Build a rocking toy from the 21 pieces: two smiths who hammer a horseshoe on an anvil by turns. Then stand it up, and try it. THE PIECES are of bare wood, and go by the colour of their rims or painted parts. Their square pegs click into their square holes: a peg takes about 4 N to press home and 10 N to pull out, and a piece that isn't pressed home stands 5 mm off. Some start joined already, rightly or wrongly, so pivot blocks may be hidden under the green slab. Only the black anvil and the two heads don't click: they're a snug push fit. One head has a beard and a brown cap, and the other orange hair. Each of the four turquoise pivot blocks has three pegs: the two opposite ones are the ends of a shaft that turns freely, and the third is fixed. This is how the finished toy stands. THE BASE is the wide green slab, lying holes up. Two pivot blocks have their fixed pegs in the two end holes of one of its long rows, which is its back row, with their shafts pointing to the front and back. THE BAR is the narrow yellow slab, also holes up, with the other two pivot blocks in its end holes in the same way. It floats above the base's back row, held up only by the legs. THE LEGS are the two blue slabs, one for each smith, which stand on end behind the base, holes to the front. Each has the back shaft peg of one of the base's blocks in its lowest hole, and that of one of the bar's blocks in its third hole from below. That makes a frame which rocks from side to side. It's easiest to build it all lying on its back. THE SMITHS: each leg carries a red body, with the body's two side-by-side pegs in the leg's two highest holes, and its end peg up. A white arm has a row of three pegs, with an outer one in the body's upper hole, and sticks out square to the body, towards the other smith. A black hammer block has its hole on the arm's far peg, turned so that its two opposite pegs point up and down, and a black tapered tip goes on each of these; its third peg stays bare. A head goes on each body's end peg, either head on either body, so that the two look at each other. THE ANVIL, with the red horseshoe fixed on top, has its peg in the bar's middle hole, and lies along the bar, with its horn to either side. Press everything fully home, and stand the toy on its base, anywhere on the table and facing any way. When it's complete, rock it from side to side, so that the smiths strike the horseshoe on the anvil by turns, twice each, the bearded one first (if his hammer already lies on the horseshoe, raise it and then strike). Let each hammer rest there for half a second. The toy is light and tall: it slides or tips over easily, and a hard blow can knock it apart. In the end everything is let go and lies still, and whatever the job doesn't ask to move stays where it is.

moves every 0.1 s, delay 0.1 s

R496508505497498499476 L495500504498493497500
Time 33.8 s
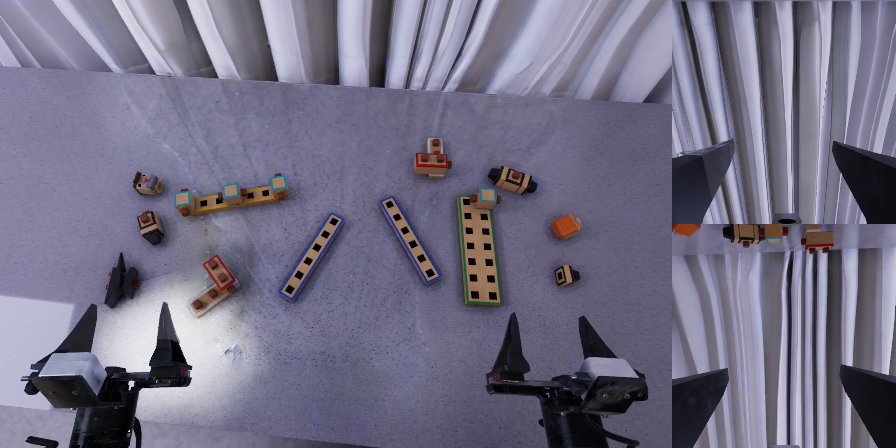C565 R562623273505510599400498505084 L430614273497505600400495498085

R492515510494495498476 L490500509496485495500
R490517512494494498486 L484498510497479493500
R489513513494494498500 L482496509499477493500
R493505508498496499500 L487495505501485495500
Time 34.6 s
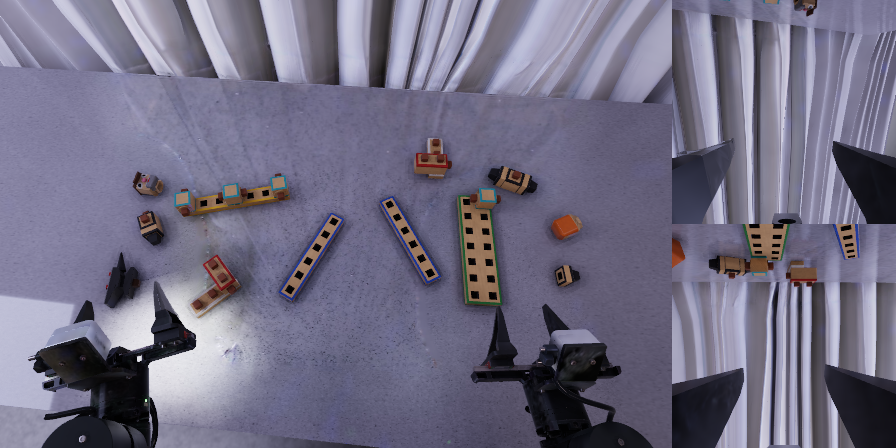C565 R558631278498522597400501497060 L426617278474514595404502473085

R500498501 L499497500
L499497500
hold
hold
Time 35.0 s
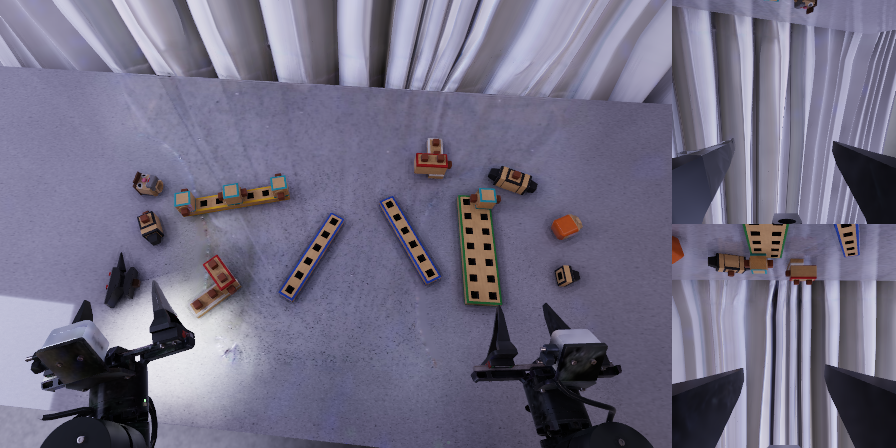C565 R558630278497522598400501497060 L425616278473514595404503473085

hold
hold
R497502504497498498500 L495506504498492498500
R493504509494495497500 L490512509496485495500
R490504513493494497500 L487514510496481493500
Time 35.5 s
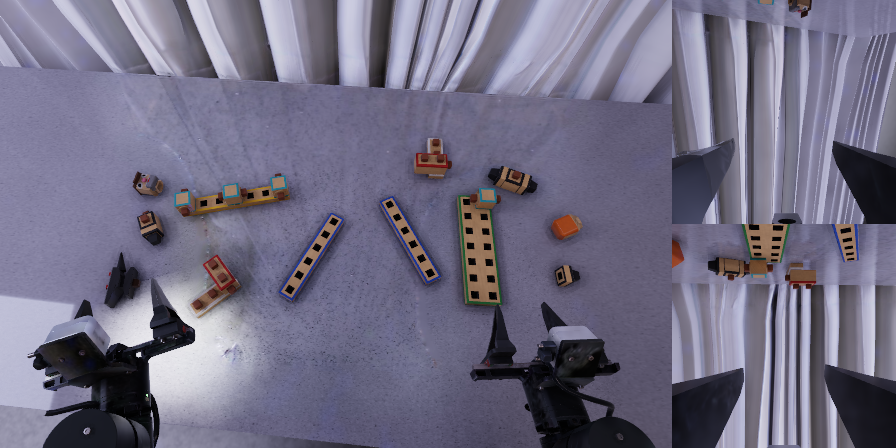C565 R557632279496527596400502495060 L424619280466518592406503465085

R489504514493493497500 L486513509498480492500
R489506515493493497500 L486516509498479492500
R488508516493493497500 L486519509497479493500
R488511517494493497500 L486521508497479493500
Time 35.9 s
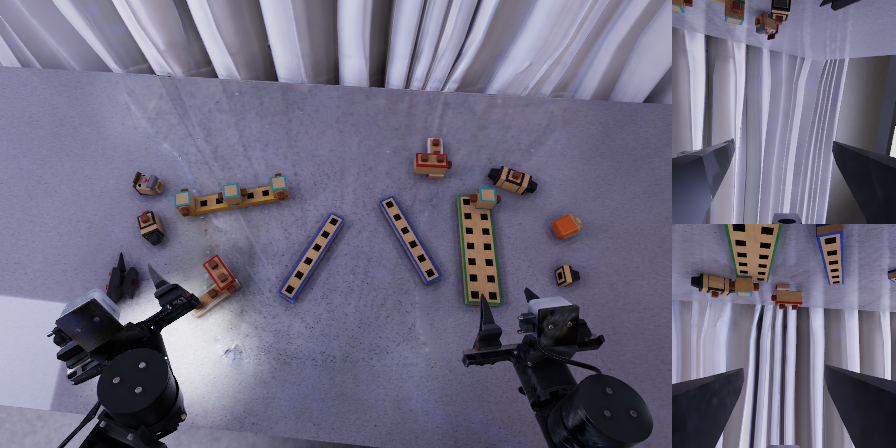C565 R553636285489538592401504486060 L419625284445527579419508442085

R488512517494493497500 L486524507496480493500
R487514517494493497500 L486527506495480493500
R487516517494493498500 L486528506495479493500
R487520516493493498500 L486529505495479494500
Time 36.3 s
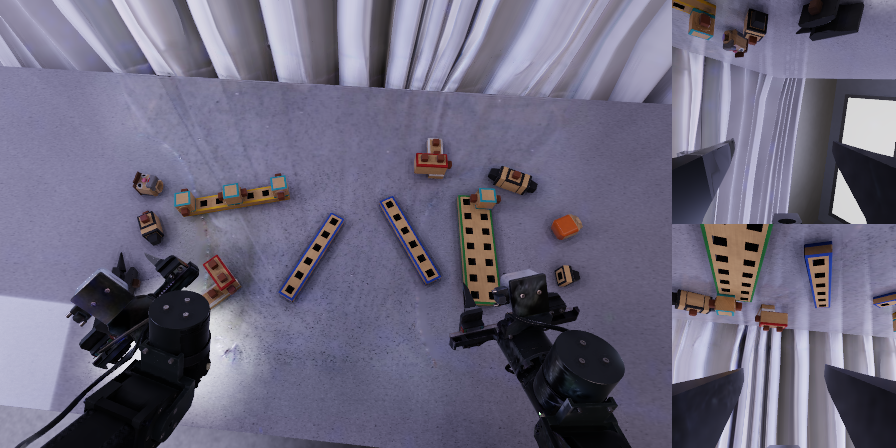C565 R549643291483548586403505477060 L415634289431537562437511423085

R487520516494493498500 L485529504494479494500
R488522514494493498500 L485530503494479494500
R488523513494493498500 L485530502494479494500
R488525511495493498500 L486532501493480494500
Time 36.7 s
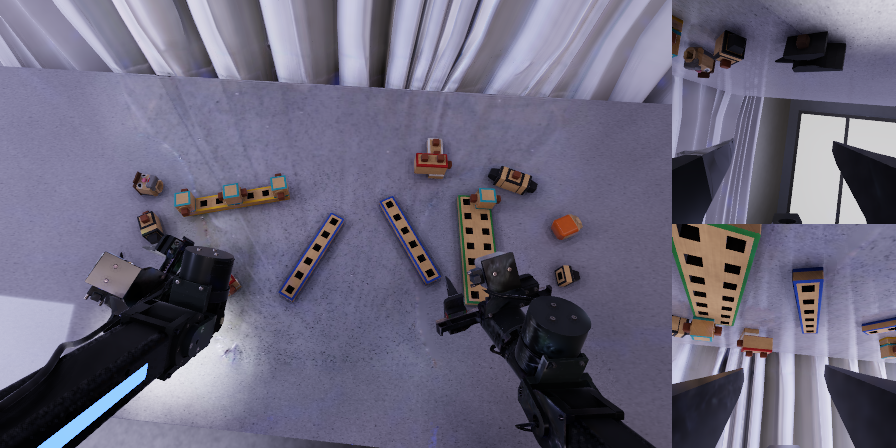C565 R545652297477557579405505469060 L411644293421547539461510409085

R488526509495494499500 L486534501492480494500
R489525507495494499500 L488534500492481494500
R491521506496495499500 L490531498493483495500
R492517504497496499500 L492525496493487496500
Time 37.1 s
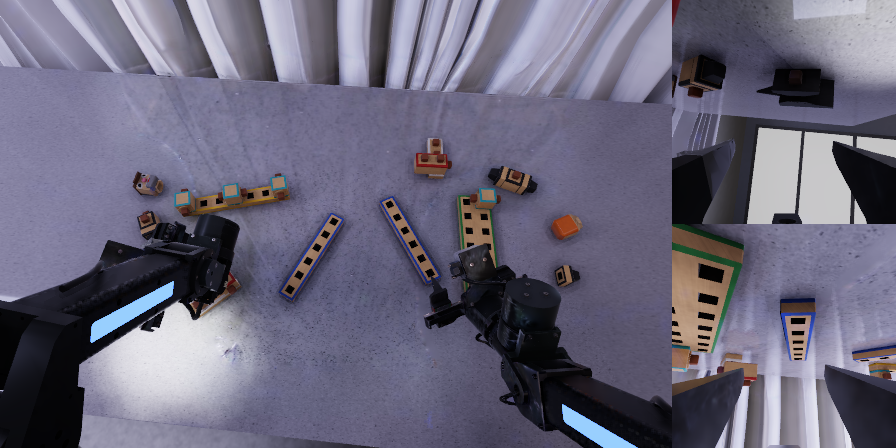C565 R542662300473563573407504462060 L406655297418555517484508402085

R493514503498497499500 L493521495494490497500
R495512501498497500500 L495517495494492498500
R496510500498497500500 L496515495494493499500
R496508500 L496513494494495499500
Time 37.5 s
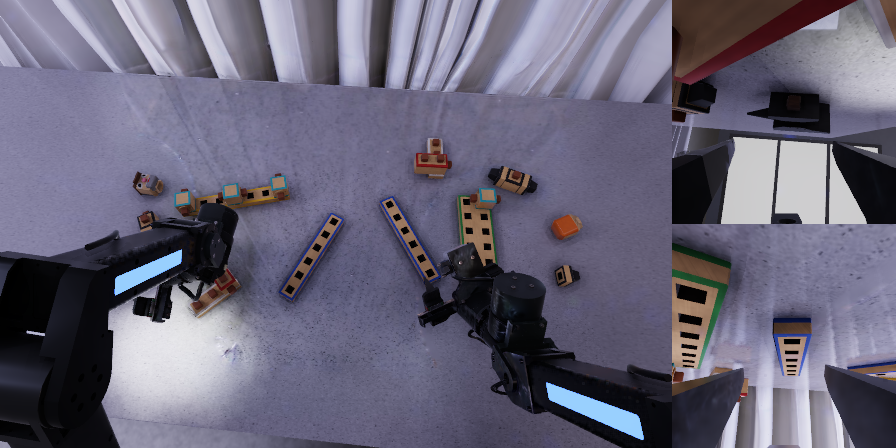C565 R540667301471565570409503459060 L405661299419559507496506400085

R497507500 L496511493494496499500
R497507500498499500500 L497510493494496499500
R497507500 L497511494494496499500
R497508499498498500500 L497511493494496499500
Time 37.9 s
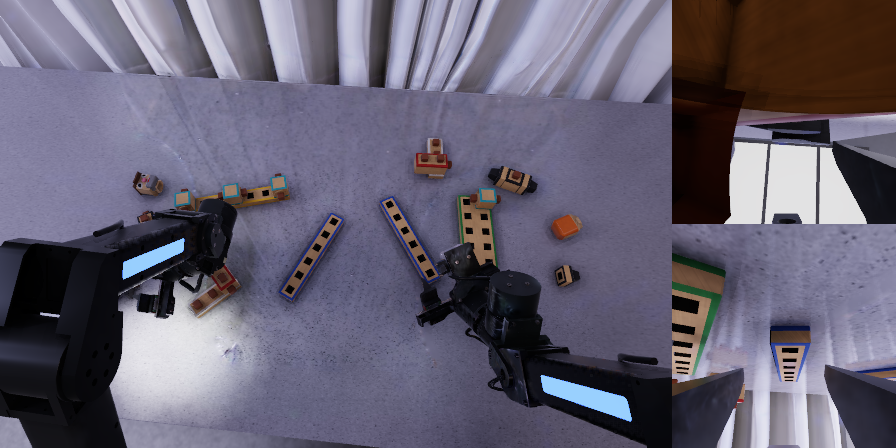C565 R539668302470565570409503458060 L404664300420560502501504400085

R497508497 L497509492495497500500
R498504498 L499506492495499500500
R499502499 L499504492495500500500
R499502498 L499503492495500501500
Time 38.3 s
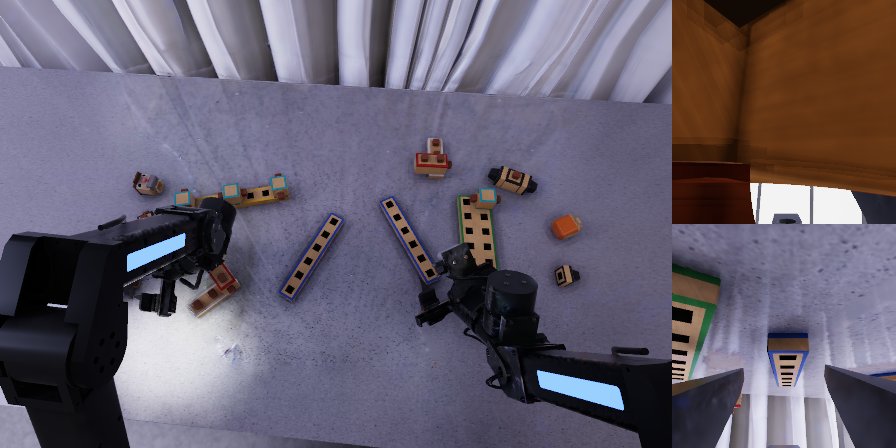C565 R539670302469566569410503457060 L403666300421561499503504400085

R499502498 L499503492495500501500
R499502498 L499503492495500501500
R499502498 L499502494496500501500
R499502499 L499501497
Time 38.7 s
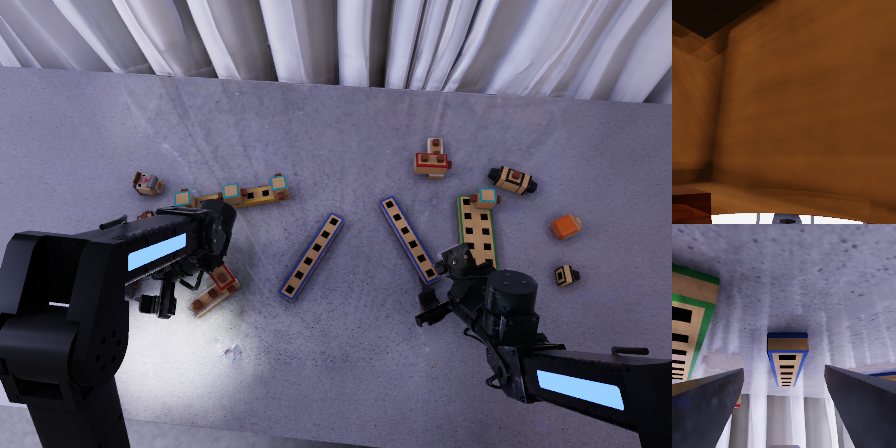C565 R539670302469566569410503457060 L403666298421561497504500400085

R499502499
hold
hold
hold
R498504503 L495503500
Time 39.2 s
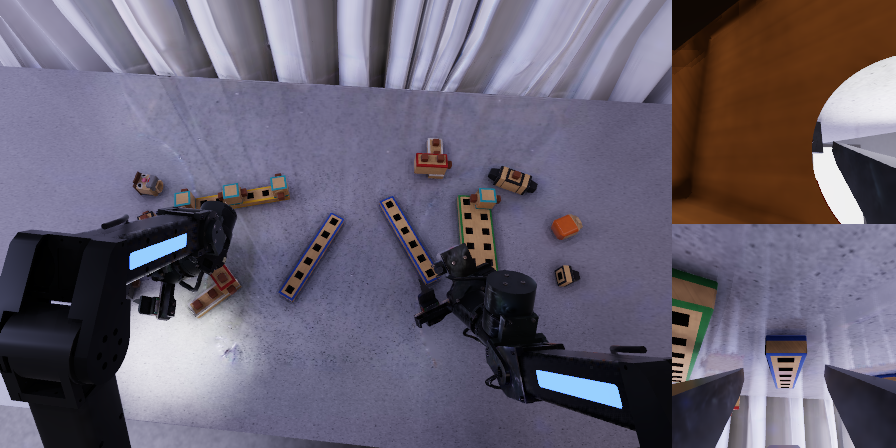C565 R538670302469566568410502457060 L403667298420560497504499400085

R496508507 L491506499
R496508511 L488508499
R497506512 L489508501
R498505510 L491507502
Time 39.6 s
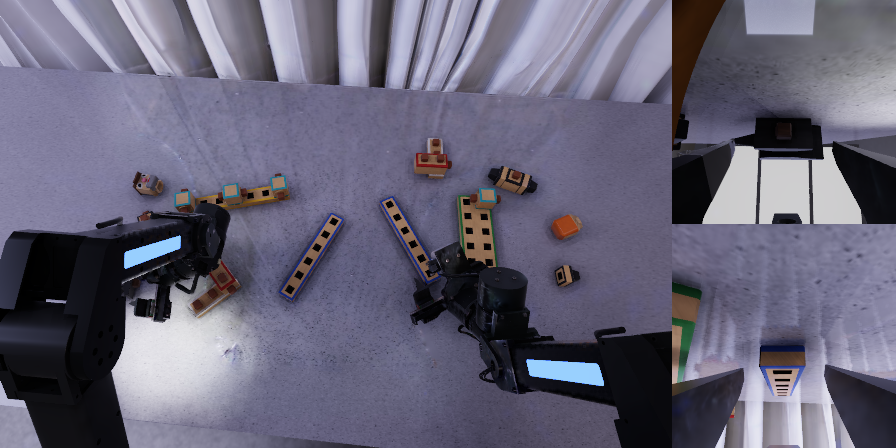C565 R537674304468566567410502456060 L399669297420560496504499400085

R499504508 L493505501
R500503506 L494503501
R500503507 L494504501
R499503507 L494505501
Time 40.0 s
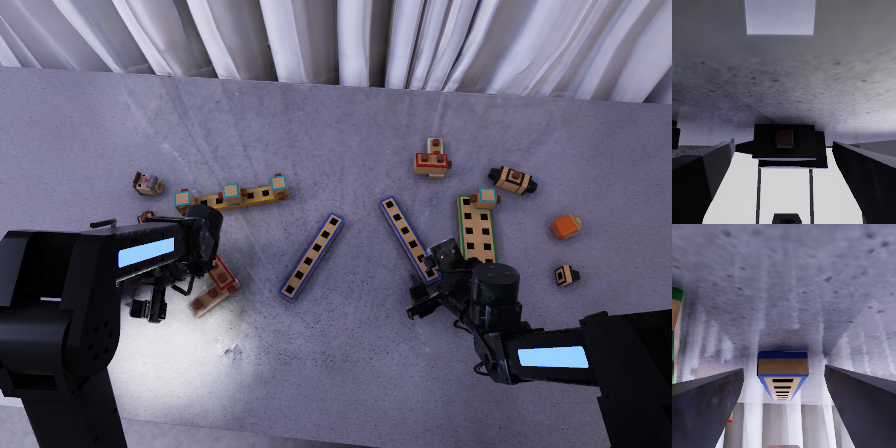C565 R536675306468566568410502456060 L397671297420560496504499400085

R500502505 L496503501
R501502503 L498501501
R502503502 L498501501
R502503502499502499460 L498501501501500500460
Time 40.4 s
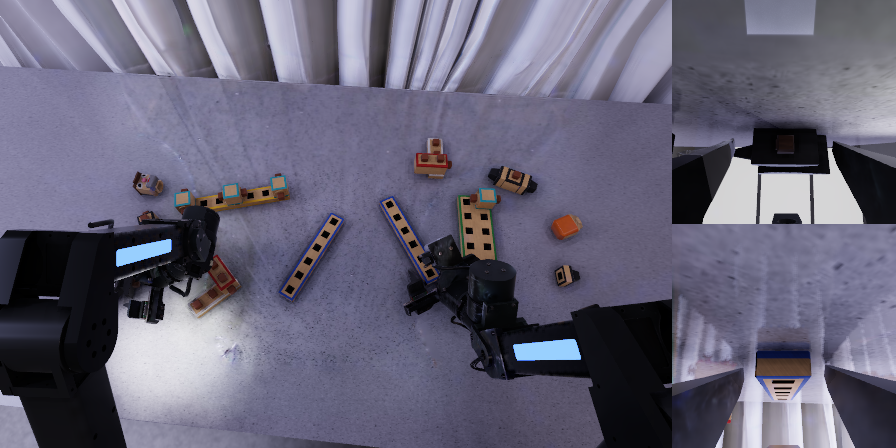C565 R535675308468565568410502456060 L396672297420560496504499400085

R502503501499502499460 L498501501501500500460
R502503500499502499471 L499501501500501500470
R503503499499501499488 L499501501500501500487
R503503499499501499488 L499501501500500500487
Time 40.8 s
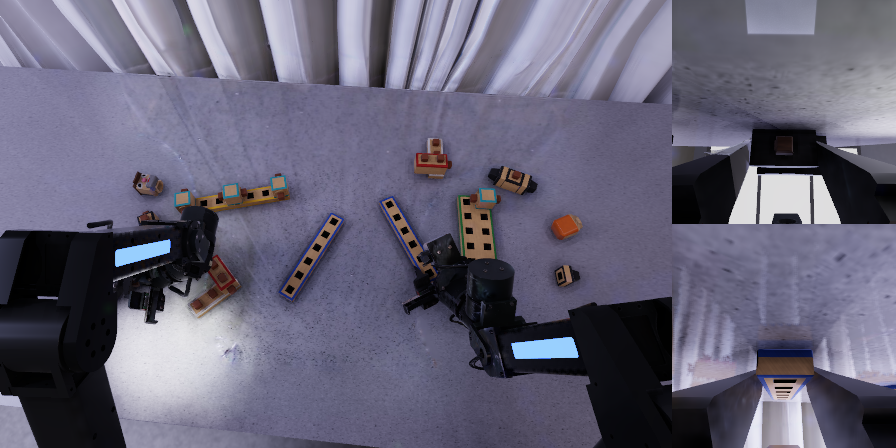C565 R535675308468565569410502456031 L395672297420560497504499400054

R503503499499501499488 L500501501500500499487
R503503499
R503503499
R502503499
R502503499
R501495499 L500494500
R500488500500500500490 L500488500500500500490
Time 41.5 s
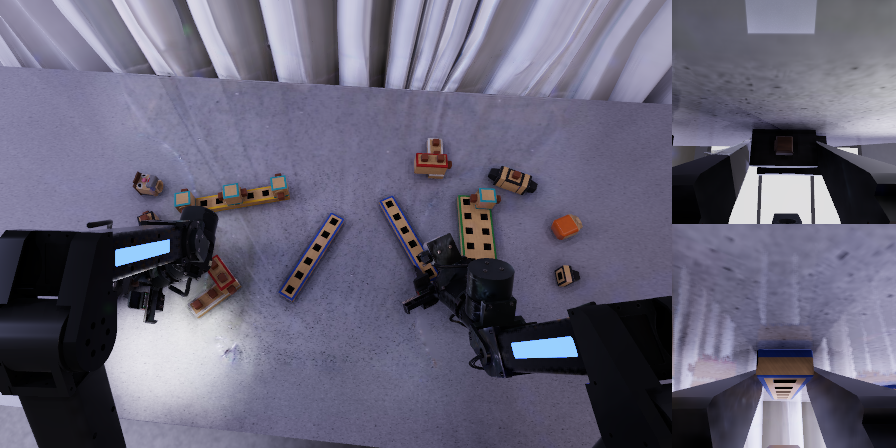C565 R535675308468566568410502456031 L395672297420560497504499400054

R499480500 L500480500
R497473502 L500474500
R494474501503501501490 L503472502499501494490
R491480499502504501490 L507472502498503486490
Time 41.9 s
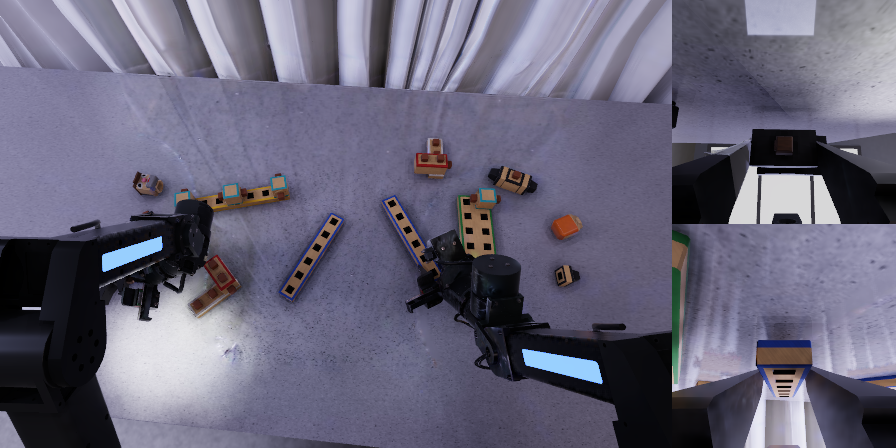C565 R536669308470567568409503458022 L396664298422563496503499400054

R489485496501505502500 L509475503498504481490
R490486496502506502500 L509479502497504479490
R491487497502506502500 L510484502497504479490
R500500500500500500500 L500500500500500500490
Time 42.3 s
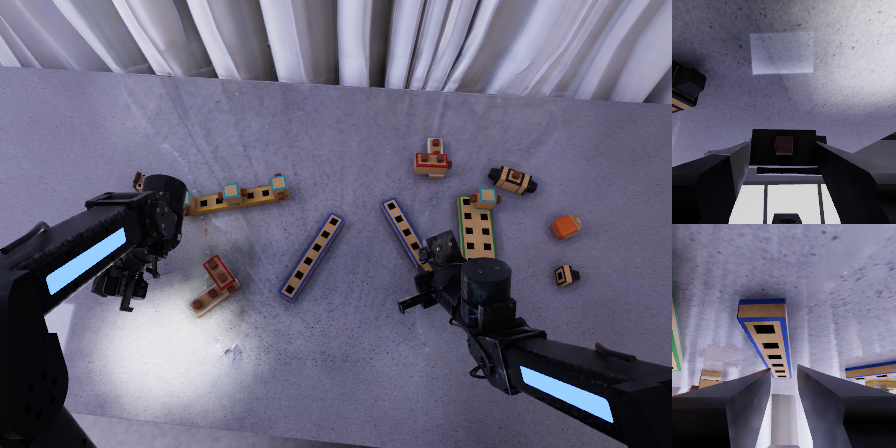C565 R533666305476567570407504464019 L398657299442581497499496400054

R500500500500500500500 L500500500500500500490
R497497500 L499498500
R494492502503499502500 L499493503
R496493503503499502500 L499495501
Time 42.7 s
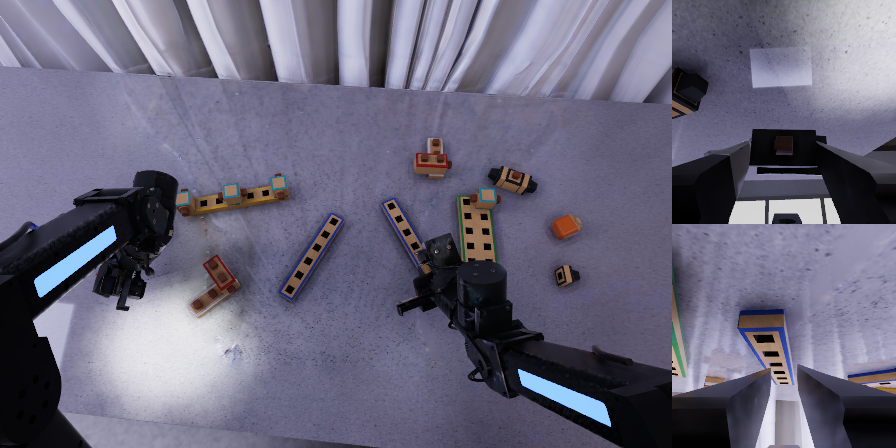C565 R534668304477569569407504465019 L398658299442582497499496400054

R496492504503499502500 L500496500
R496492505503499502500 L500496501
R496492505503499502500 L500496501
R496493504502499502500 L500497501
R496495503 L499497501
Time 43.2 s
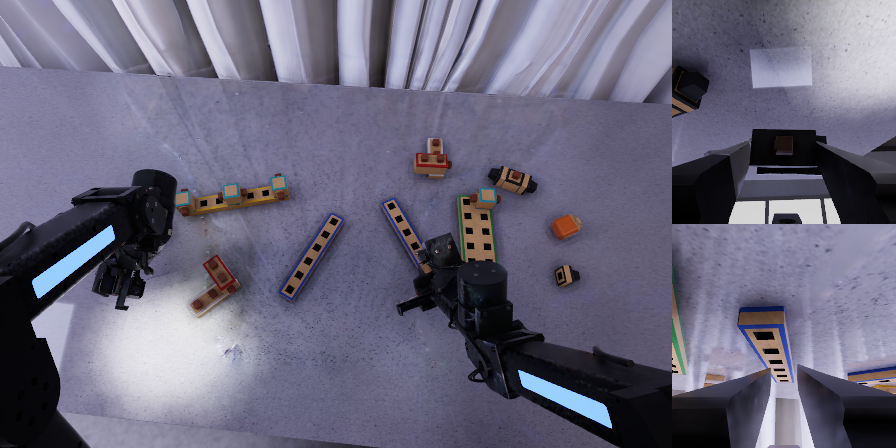C565 R534667305477568570407504465019 L399657299442582497499496400054

R498498501 L499498500
hold
hold
hold
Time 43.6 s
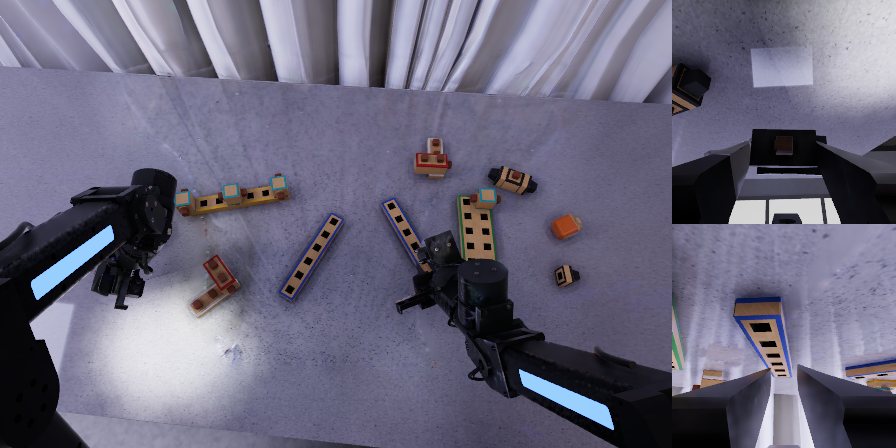C565 R533666305476567570407503464019 L399657299442581497499496400054

hold
hold
R499494505493500497540
R498488510485499493540
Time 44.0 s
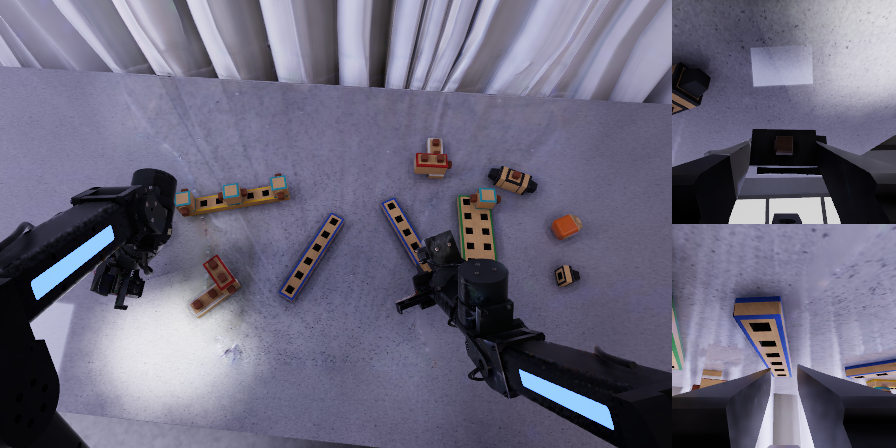C565 R533665306476569568407503464032 L398657299442581497499496400054

R498490511480498491528
R500500505477498490509
R501507502476498489500
R500507503477498489500
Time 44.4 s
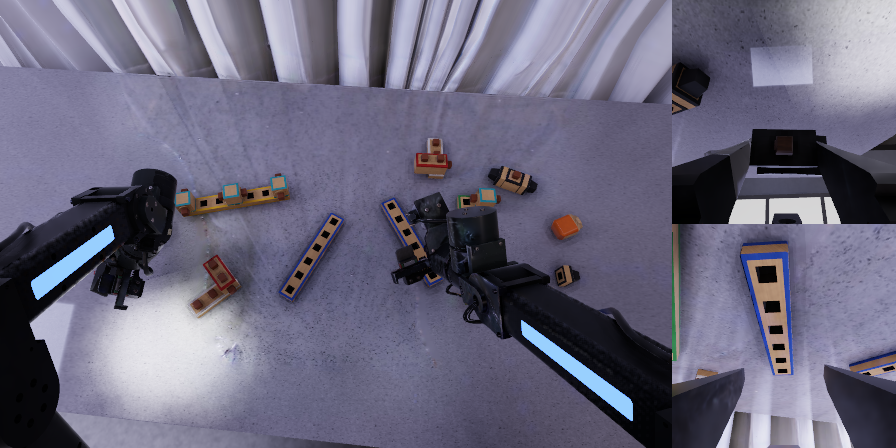C565 R531660313481585550408502461059 L398657299442581497499496400054

R500508504477498490500
R500508504477497490500
R501511503477497490500
R501512501479497490500
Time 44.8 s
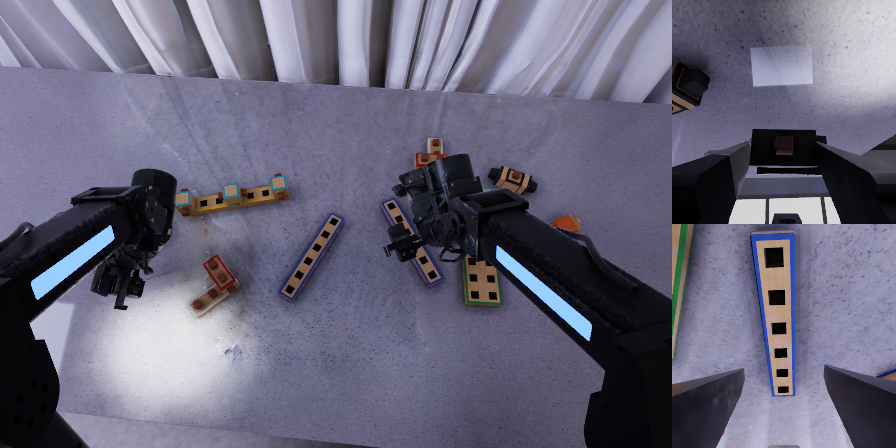C565 R530661318489596526409501458059 L398657299442581497499496400054

R502511497484498492500
R502509496488498494500
R501509498490498495500
R501510500491499495500
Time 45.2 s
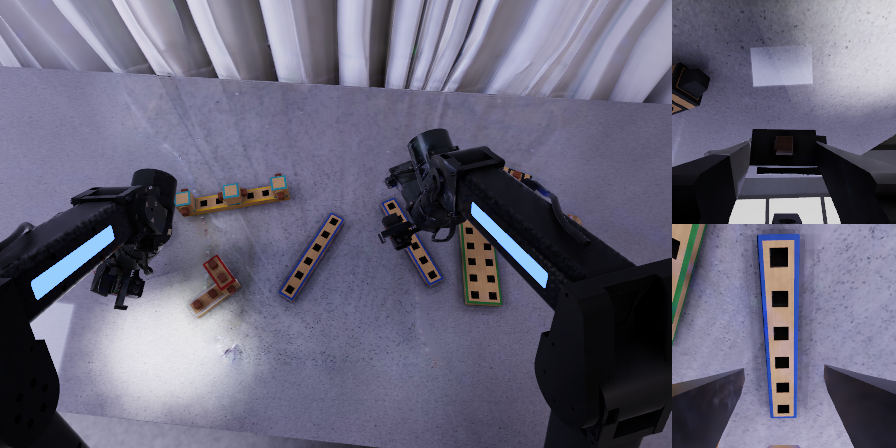C565 R530664319495599511410500457059 L398657299442581497499496400054

R501510499491499495500
R501509499491499495500
R501508498491499496500
R502507496494499497500
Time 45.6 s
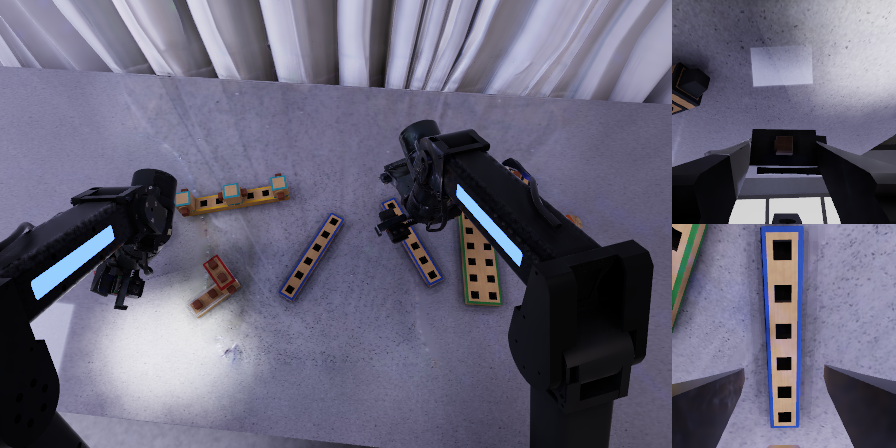C565 R530666321498600502410499457059 L398657299442581497499496400054

R502505494496499498500
R502504496498499498500
R502504496
R502504496
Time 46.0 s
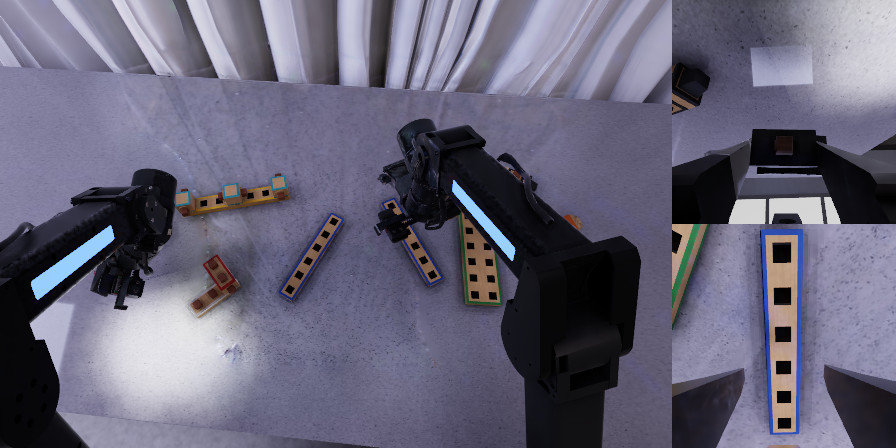C565 R530667320499600500410499456059 L398657299442581497499496400054

R501503497
R500502498
hold
hold
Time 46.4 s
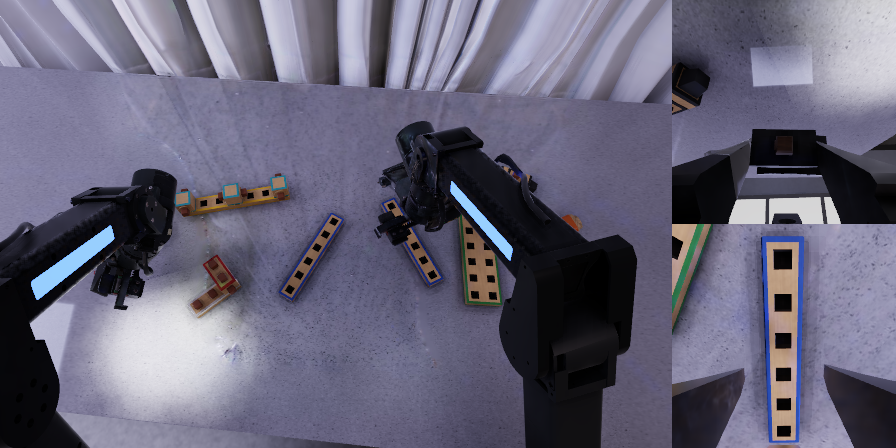C565 R530668319500600499410499456059 L398657299442581497499496400054

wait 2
R501506501499500499500
R502512501
R502515499
R501514500
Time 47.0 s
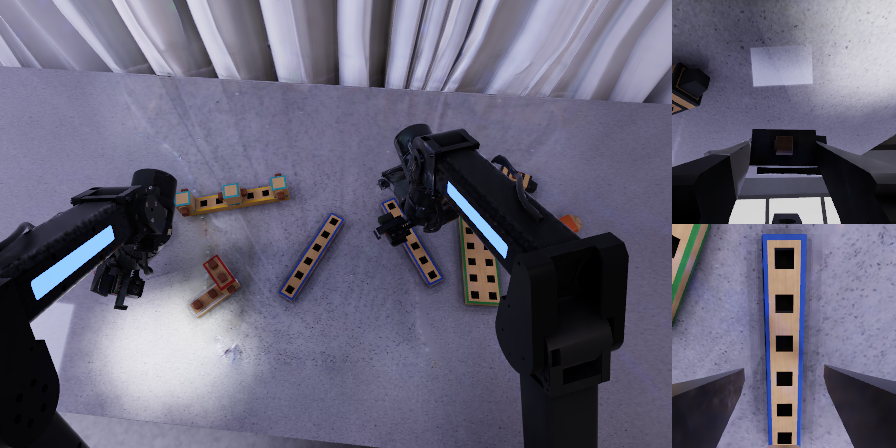C565 R530671319501600497410500455059 L398657299442581497499496400054

R501511502
R501510502
R501508501
R501508500
